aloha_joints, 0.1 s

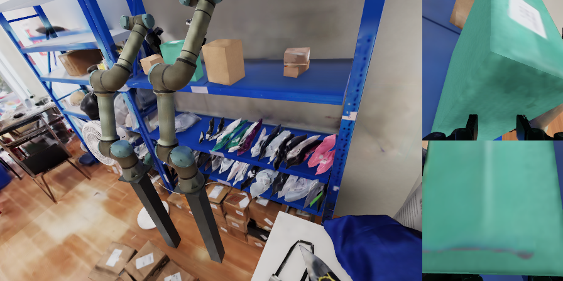R joints 68 -72 27 -26 -73 75, 466 -165 144, -17 39 -90, 97 -11 -23, 43. L joints 79 -67 32 -32 -137 -96, 486 54 140, -41 -66 -63, -88 10 47, 44. Camera -687 -790 470, 70 40 -59, 36 -91 -19
[1.385, -1.172, 0.560, -0.563, -2.383, -1.674, 0.50, 1.193, -1.263, 0.463, -0.449, -1.269, 1.308, 0.50]

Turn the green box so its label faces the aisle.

[1.390, -1.165, 0.556, -0.547, -2.388, -1.664, 0.50, 1.202, -1.255, 0.456, -0.440, -1.269, 1.311, 0.49]
